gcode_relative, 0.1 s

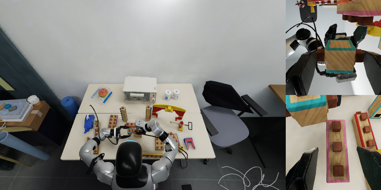R 305 -17 103, 11 70 -71, 99 -16 0, 49. L 282 42 125, 6 -99 -9, 100 6 0, 57. Camera -111 -44 1030, 63 -2 -78, -2 -100 1

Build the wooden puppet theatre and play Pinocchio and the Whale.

T1 G91 G1 X1.1 Y5.2 Z-7.9 A0.0 B0.0 C0.0 S49.0
T2 G91 G1 X0.0 Y0.0 Z0.0 A0.0 B0.0 C0.0 S44.4
